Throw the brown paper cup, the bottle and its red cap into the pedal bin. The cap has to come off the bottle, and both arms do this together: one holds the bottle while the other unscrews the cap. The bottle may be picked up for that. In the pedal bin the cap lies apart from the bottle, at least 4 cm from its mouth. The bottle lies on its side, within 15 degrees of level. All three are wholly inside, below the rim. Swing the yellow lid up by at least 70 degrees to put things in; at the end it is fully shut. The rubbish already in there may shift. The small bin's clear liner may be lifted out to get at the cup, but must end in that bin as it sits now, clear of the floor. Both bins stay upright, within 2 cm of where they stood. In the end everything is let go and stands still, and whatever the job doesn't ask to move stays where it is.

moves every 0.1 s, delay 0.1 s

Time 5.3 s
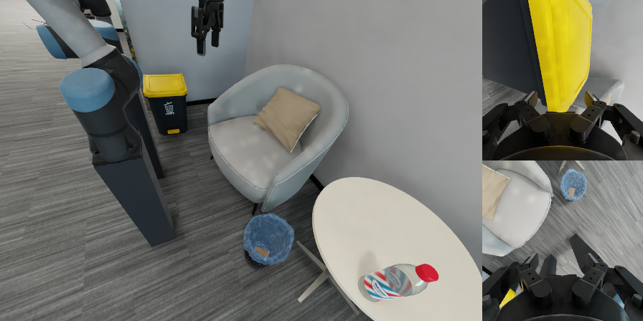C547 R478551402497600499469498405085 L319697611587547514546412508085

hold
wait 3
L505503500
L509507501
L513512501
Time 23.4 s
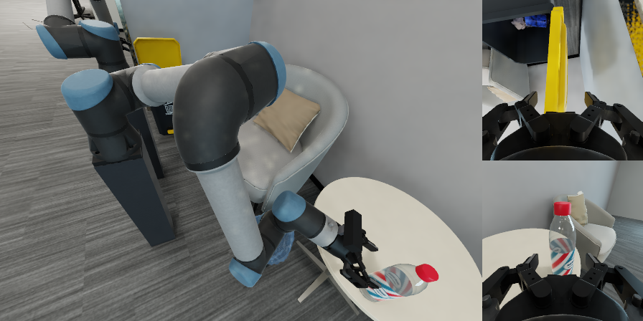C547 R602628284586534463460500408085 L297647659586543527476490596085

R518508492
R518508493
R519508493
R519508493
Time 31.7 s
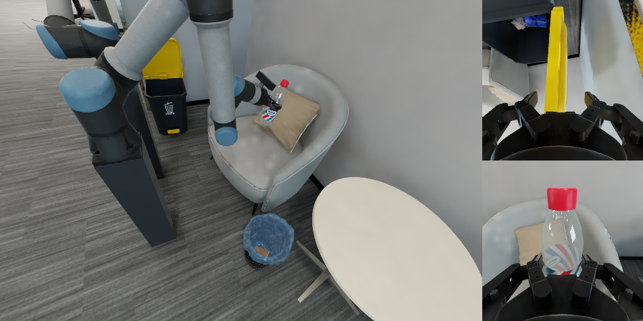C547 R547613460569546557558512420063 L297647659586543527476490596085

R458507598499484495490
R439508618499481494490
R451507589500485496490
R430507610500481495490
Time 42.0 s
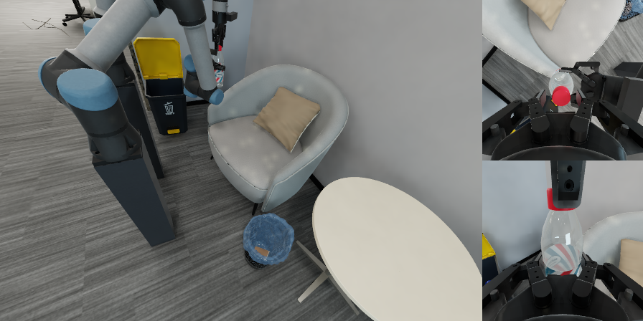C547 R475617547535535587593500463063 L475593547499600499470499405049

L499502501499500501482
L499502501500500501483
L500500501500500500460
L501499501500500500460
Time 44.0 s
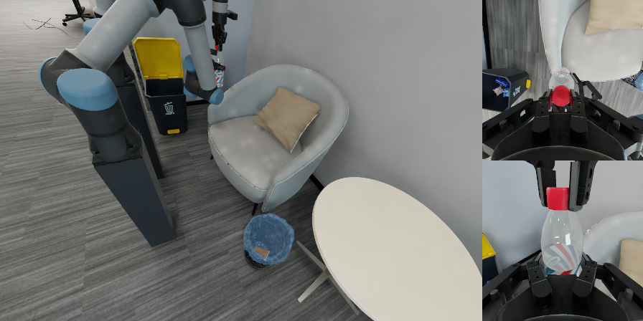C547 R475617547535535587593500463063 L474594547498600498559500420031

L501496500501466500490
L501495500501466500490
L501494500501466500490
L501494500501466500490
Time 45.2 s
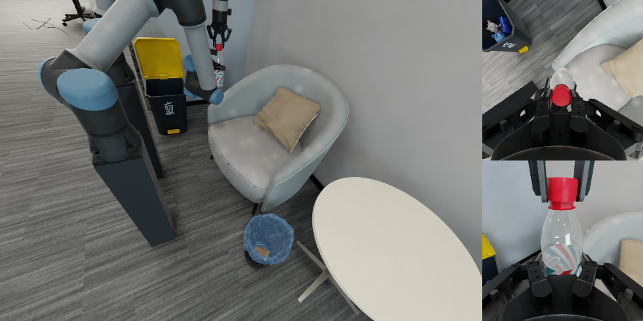C547 R475617547535535587593500463063 L474591547498600498600502494031

L500484500501470499490
L500483500501475500490
L500482500501480500490
L500482500500484500490
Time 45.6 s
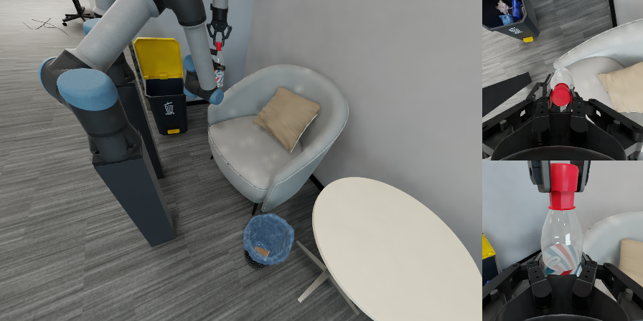C547 R475617547535535587593500463063 L474589547498600498598502518031

L501482500500487499490
L501483500500489499490
R500500500503502507490 L501484500500492499490
R500500500506505513490 L501486500501495499490
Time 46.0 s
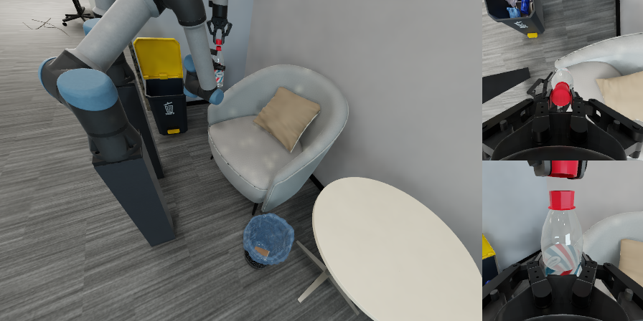C547 R475617547535535587593500463063 L474585547498600498596502528031

R500500500508507518490 L501487499
R500501500508508521490 L501487499
R500501500508508521490 L501488499
R500501500508507520490 L501489499
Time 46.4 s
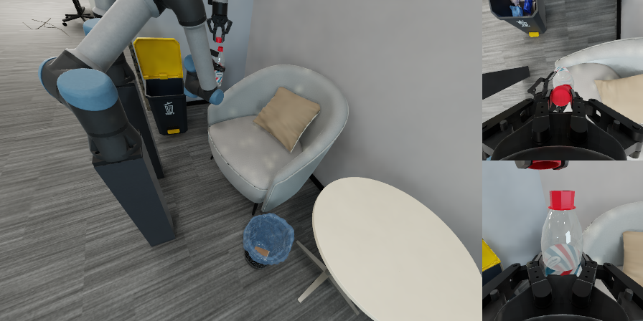C547 R475617547535534587589516458063 L473583547498600498595502531031

R500501500507506517490 L501490499
R500500500506506515490 L501490499
R500501500505505514490 L501491499
R500501500505505513490 L501491499
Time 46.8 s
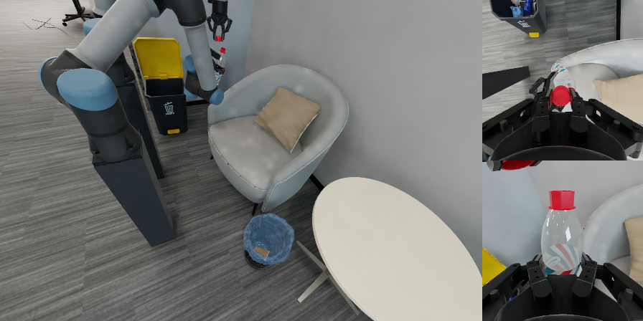C547 R475617547534535587584531455063 L473582547498600498595502531031

R499501500505505513490 L501491499
R499500500505505513490 L502491499
R499500500505505513490 L502491499
R499500500505505513490 L502491499
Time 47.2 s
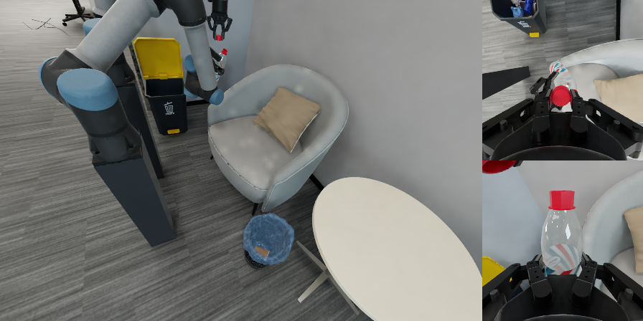C547 R475617547534535587578542453063 L473581547498600498595502531031

R499500500505505513490 L501491499
R499500500505505513490 L501491499
R499500500505505513490 L501491499
R499500500505505513490 L501492499
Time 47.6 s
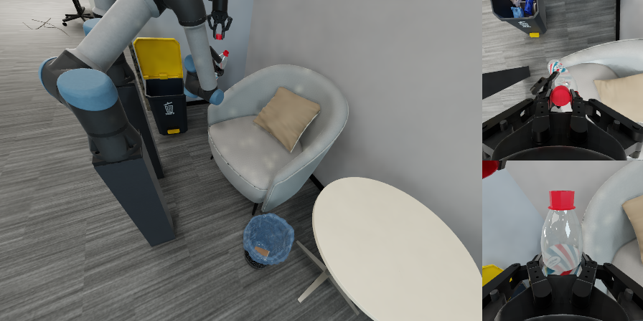C547 R475617547534535587571552452063 L474580547498600498595502531031

R499500500511510526490 L501493499
R499500500516516540490 L501494499
R499500501521521553490 L501494499
R499501501525524562490 L501495499
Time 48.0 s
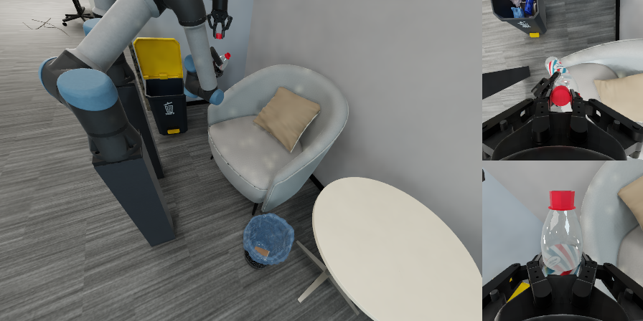C547 R475617547534534587551571452063 L474579547498600498595502531031

R499501501527526567490 L501496499
R499501501528527569490 L501498499
R499501501521520553490
R499500500514514536490
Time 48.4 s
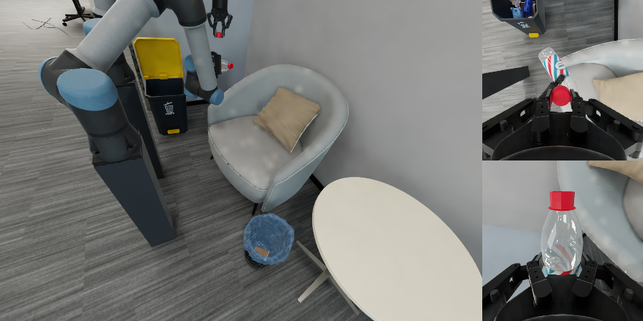C547 R475617547534534587494594465063 L474578547499600499595501531031

R499500500508508520490
R499500500504504510490
R499500500502501505490
hold
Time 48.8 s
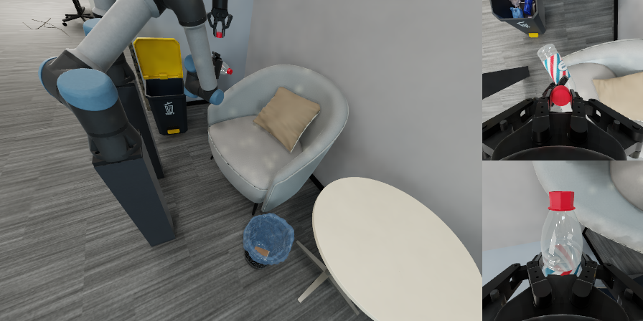C547 R475617547534534587476593473063 L474578547499600499595501531031

hold
hold
hold
hold
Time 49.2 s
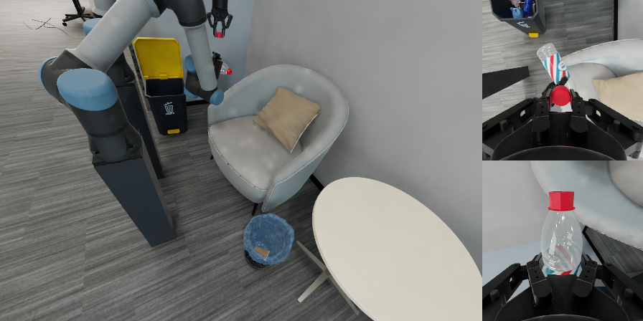C547 R475617547533534588475593473063 L474578547499600499595501531031

hold
L500502501
L499504504499501500490
L499507509499503500490
L498511515499505500490
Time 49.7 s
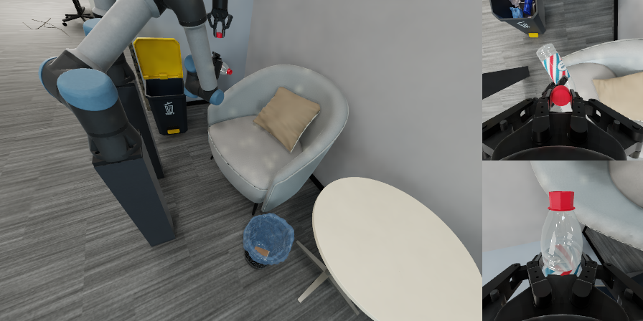C547 R475617547533534588476593473063 L474578547499600499595501530031

L498516522500507500490
L497520529500508500490
L495525536500510500490
L493530543500512500490
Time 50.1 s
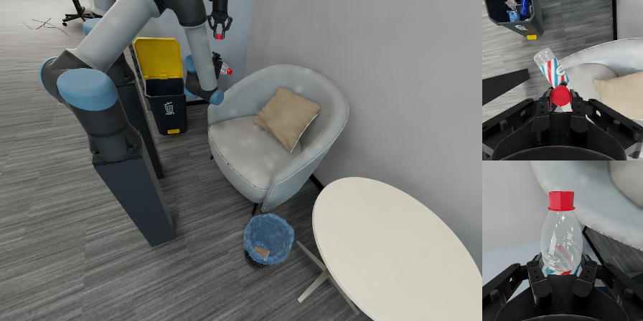C547 R475617547533535588476593473063 L474582553499600498597501524031

L490535550500514500490
L487539555500516500490
L483544560500517499490
L479548565500518499490
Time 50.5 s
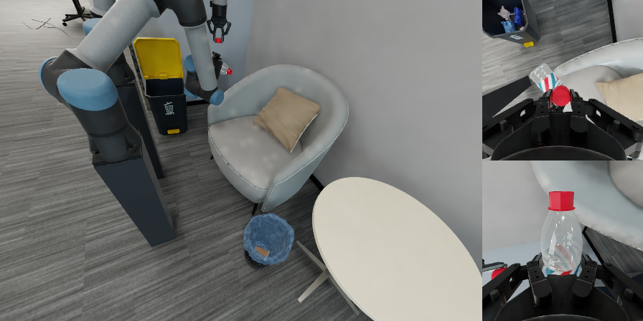C547 R475617547533535588476593473063 L471591565499600498599501512031

L474552568500520499490
L467556571500521500490
L461560573500522500490
L454563574500523500490
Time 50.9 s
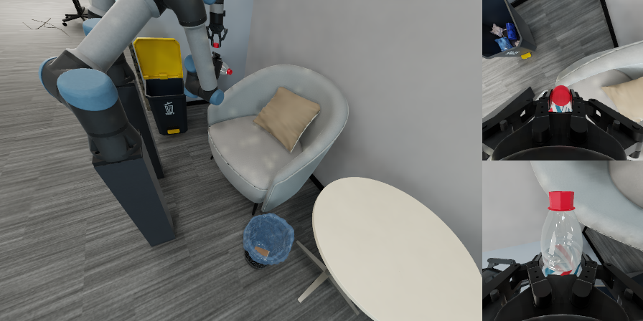C547 R475617547533535588476593473063 L465603581500600499600500496031

L448566574500524500490
L441568573500524500490
L434570572500525500490
L428572569500525500490
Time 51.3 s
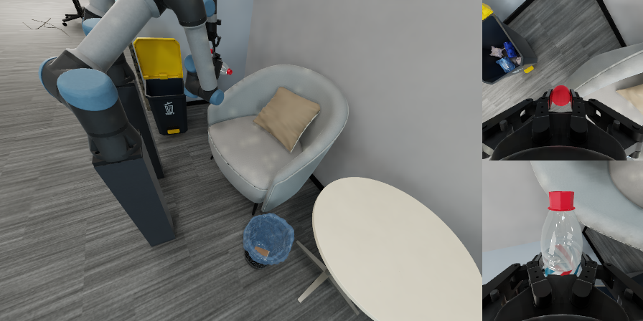C547 R475617547533534588476593473063 L453619600500600499597500476031

L422574566500526500490
L417575561500526500490
L412575556500526500490
L408575550500526500490
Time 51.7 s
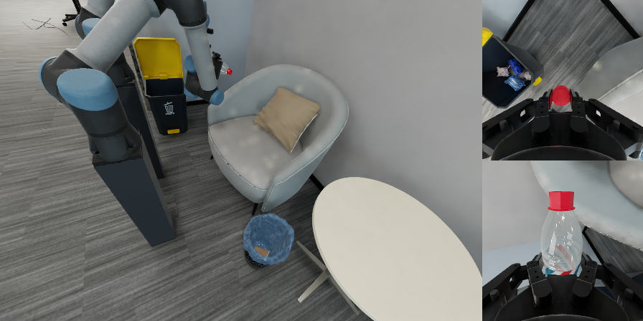C547 R475617547533534588476593473063 L435636616500600499589499455031

L404574545500526500490
L402574538500526500490
L401572532500525500490
L400571525500525500490
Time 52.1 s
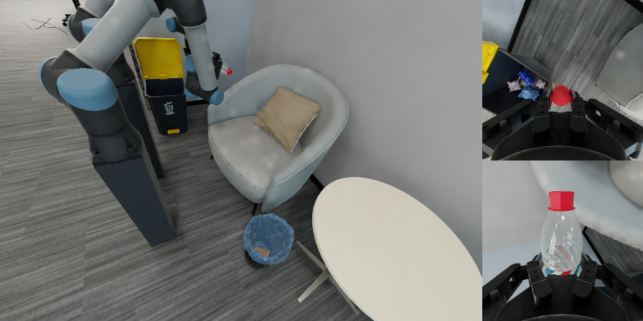C547 R475617547533534588476593473063 L413654627500600499578499437031

L401569518500524501490
L403566512500523501490
L406563506500522501490
L409560501500522500490
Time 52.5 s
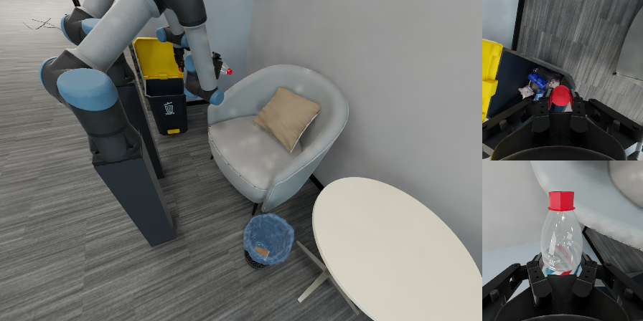C547 R475617547533534588476593473063 L390670632500600500563500423031

L413557496500521500490
L418553492500519500490
L424549489500518500490
L431545487500516500490
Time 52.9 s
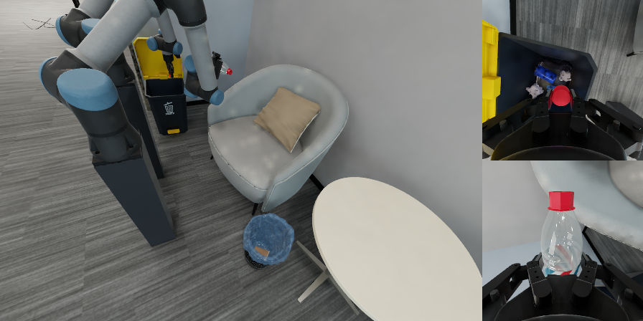C547 R475617547533534588476593473063 L370683631500600500549500413031

L438541486499515500490
L445536485499513501490
L453531485499512501490
L461525487500510500490
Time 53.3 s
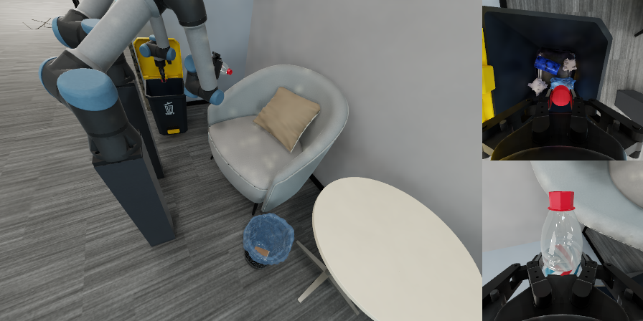C547 R475617547533534588476593473063 L355693628500600500538500408031

L469520489500508500490
L477514492500505500490
L485509493500503500490
L491506495
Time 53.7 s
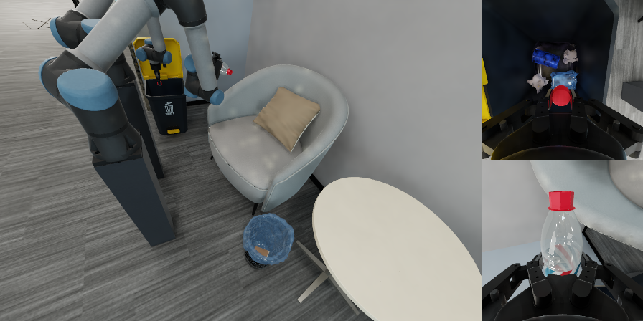C547 R475617547533534588476593473063 L348697626500600500532500405031

L495503496
L497502497
L498501497
L498501497
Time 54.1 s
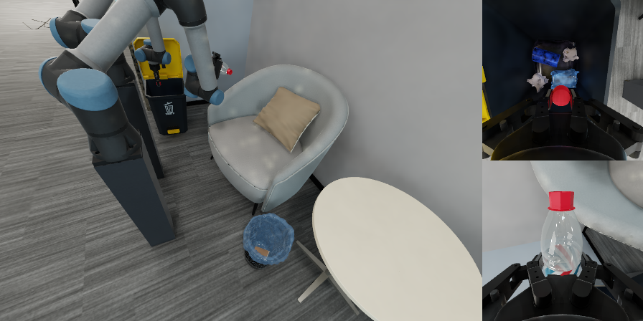C547 R475617547533534588476593473063 L347697626500600501532501405031

L499501498
hold
hold
hold
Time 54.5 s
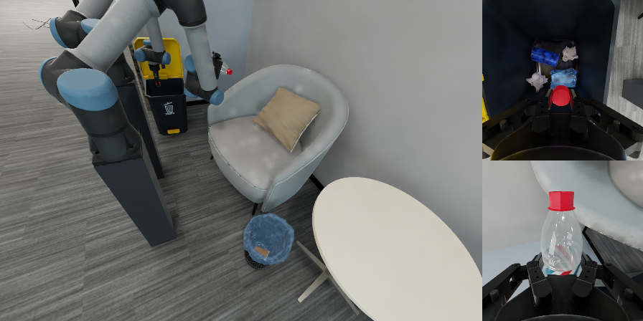C547 R475617547533534588476593473063 L347698625500600500532500405031

hold
L500510502
L498536503
L495571503
L491606500
L488629492
L490606492
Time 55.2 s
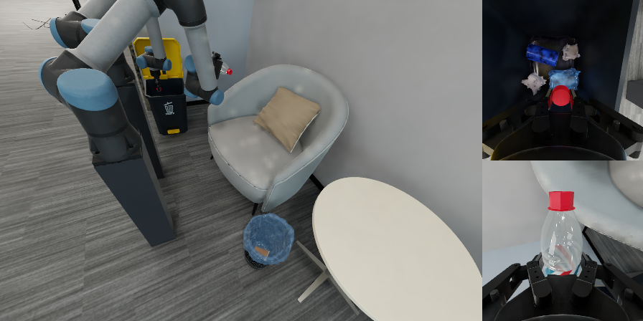C547 R475617547533534588476593473063 L346716625500600500532500405031

L489602485
L491580485
L493557489
L496536493
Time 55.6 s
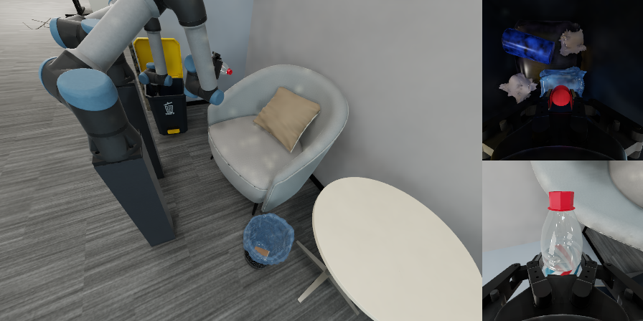C547 R475617547533534588476593473063 L343740621500600500532500405031

L498519497
L499509500
L500503502
L500501503
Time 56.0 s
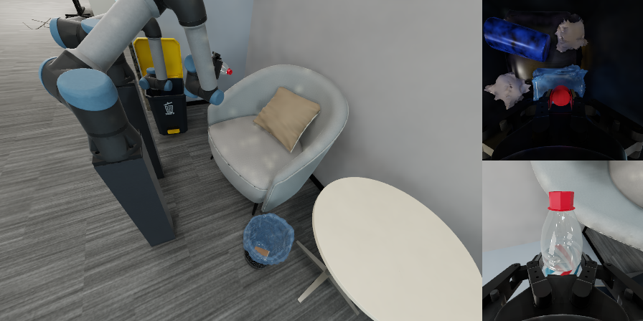C547 R475617547533534588476593473063 L343744620500600500532500405031

L500500503
L500499502
hold
hold
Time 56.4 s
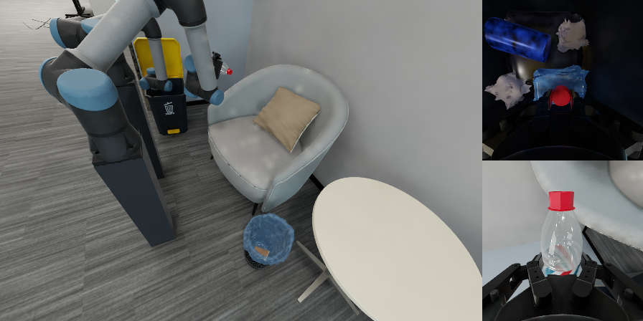C547 R475617547533534588476593473063 L343745621500600500532500405031

L500499500500500500522
L500499500500500500522
L500499500500500500522
L500499500500500500522
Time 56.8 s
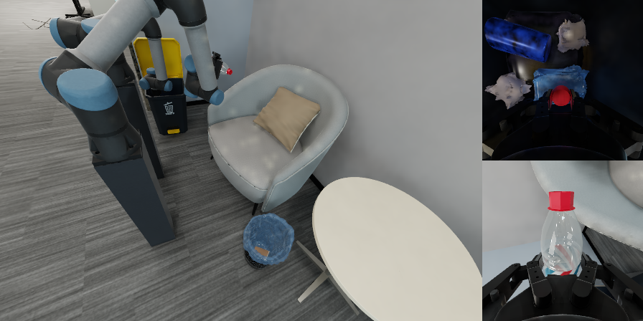C547 R475617547533534588476593473063 L343745621500600500532500405037

L500499500500500500516
hold
hold
hold
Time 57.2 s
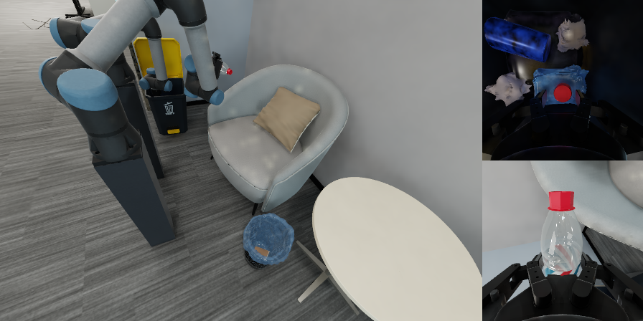C547 R475617547533534588476593473063 L343745620500600500532500405053

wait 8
L501495500499501499500
L504480501496503497500
L507457500492506494500
L511429496487509489500
L514400489483512484500
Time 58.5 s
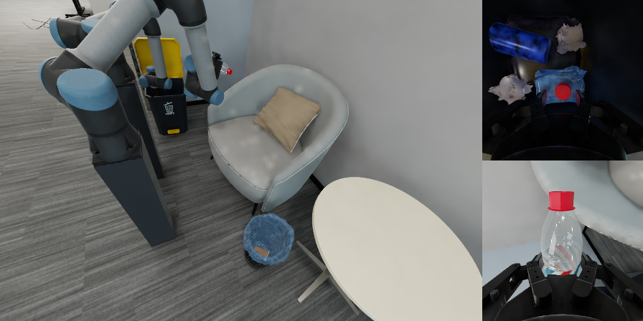C547 R475617547533534588476593473063 L344738621503600496529495404053

L516374479480514479500
L513395480484511483500
L513381470484511480500
L514370460484511478500
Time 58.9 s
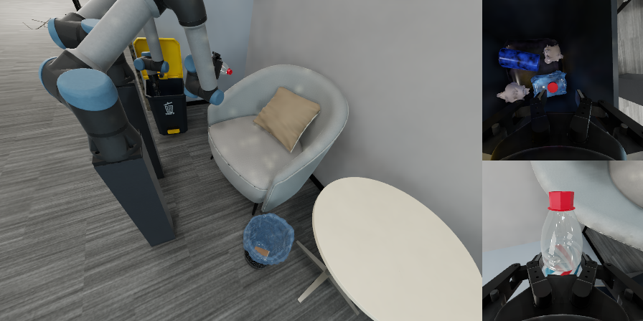C547 R475617547533534588476593473063 L347711617517597481517478404053

L511395465488509482500
L512384456488508479500
L513382450488507478500
L510407458491505482500
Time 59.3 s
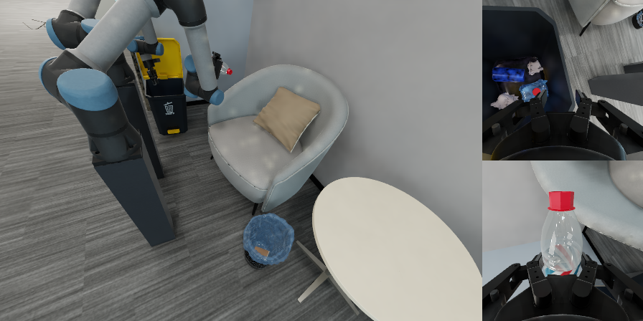C547 R475617547533534588476593473063 L350683608531590469504466406053

L511407455491504482500
L510418458493503484500
L508433464494502487500
L506453474496502491500
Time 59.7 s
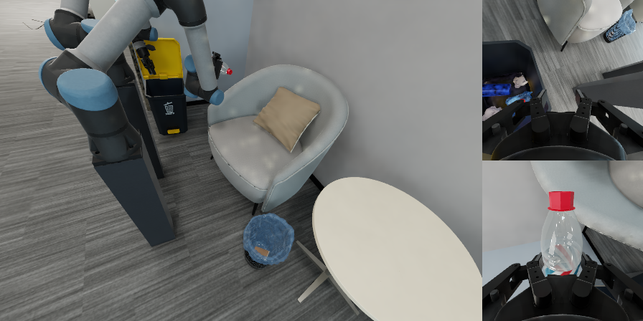C547 R475617547533534588476593473063 L353661598542582461496459409053

L504471483498501494500
L502485491499501497500
L501493495
L501497497
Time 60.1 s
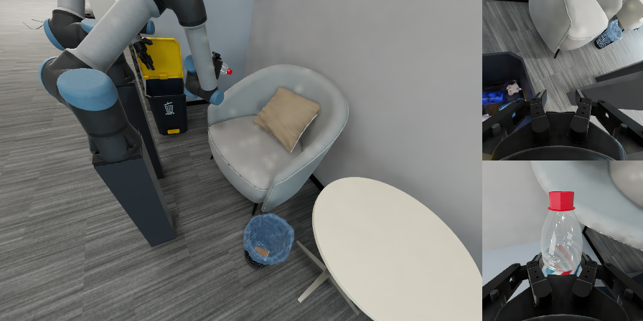C547 R475617547533534588476593473063 L354654594546579460493458409053

L500499498
hold
hold
hold
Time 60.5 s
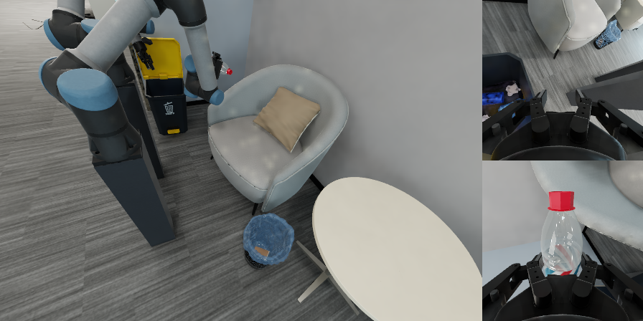C547 R475617547533534588476593473063 L354654594546579459492458410053

L504499501
L513495503500503502500
L529488507502507505500
L549480509503512508500
L570471510506517511500
L590462509508521514500
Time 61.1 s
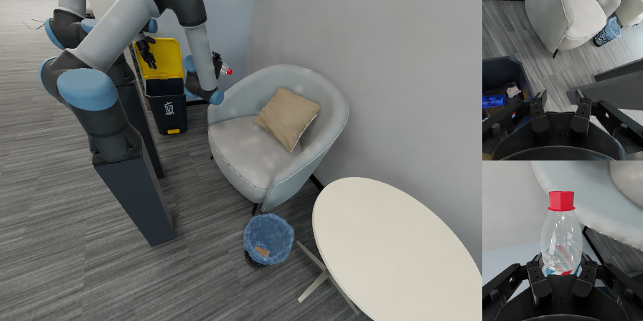C547 R475617547533534588476593473063 L362651595539582458488459410053

L608454504511525516500
L623447496514527516500
L599458494511521513500
L606454485514522512500
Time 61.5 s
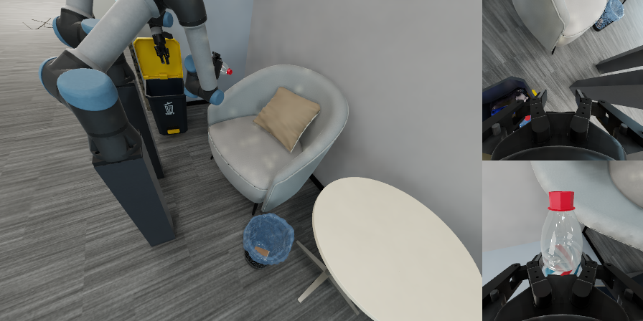C547 R475617547533534588476593473063 L387640596520589459475465410053

L613449474516523511500
L591459477513518508500
L601453466516520507500
L607448454518521506500
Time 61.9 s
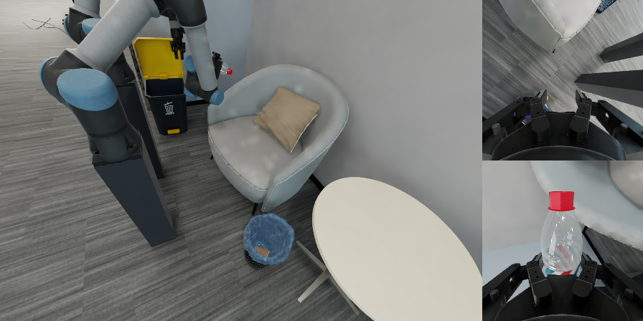C547 R475617547533534588476593473063 L411629592506594468462472412053

L585458461515517504500
L591453450516518503500
L591451441517518501500
L593447432518518499500
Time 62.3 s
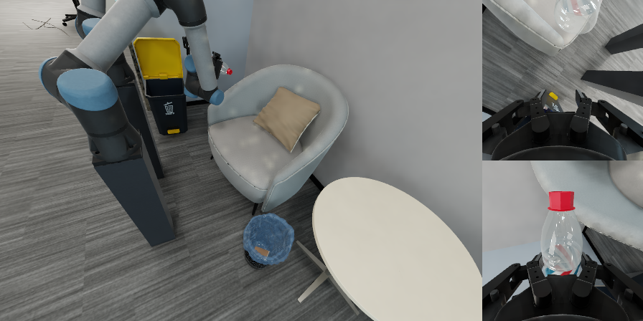C547 R475617547533534588476593473063 L434617581498598480449482416053

L572458444514514499500
L566460443513514498500
L557463445512512497500
L549467449510511497500
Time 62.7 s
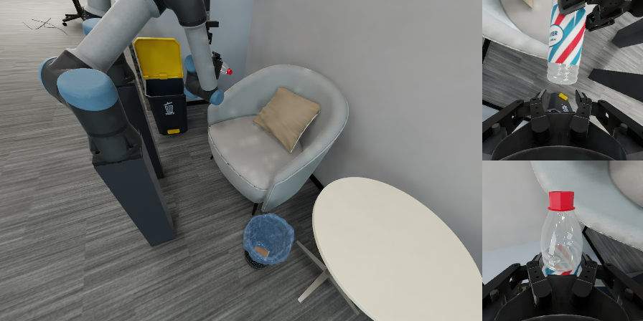C547 R475617547533534588476593473063 L452607567498600493439493421053

L538474458508508497500
L525482471505506498500
L515490482503503499500
L508495491
